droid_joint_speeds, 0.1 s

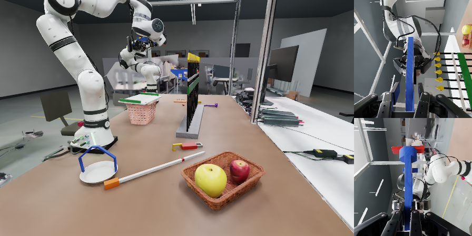R joints 38 -25 13 -130 97 115 -15, 150 34 621, -42 90 -8, 5 -7 -100, 13. L joints -28 -81 -44 -163 26 188 19, 104 78 617, 71 -70 10, 6 -9 -99, 39. Camera 556 -1301 454, -14 94 -32, 99 14 0

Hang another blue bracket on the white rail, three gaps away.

[0.00, 0.00, -0.01, 0.01, -0.01, -0.01, 0.01, 1.00, -0.22, -0.12, 0.05, -0.09, 0.01, -0.16, 0.03, 0.55]
